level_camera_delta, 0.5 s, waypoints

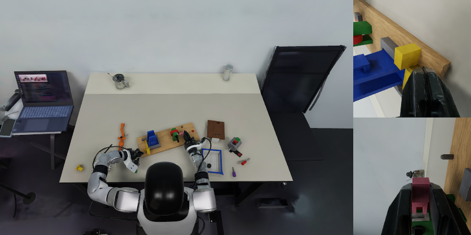R 71 1002 592, -34 2 94, 0 100 -2, 15. L -162 1029 476, 65 65 39, -55 76 -34, 0. Camera 1068, 2 82 57, 100 -2 0

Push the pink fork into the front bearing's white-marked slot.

R500500500500500500485 L497501502501499501500
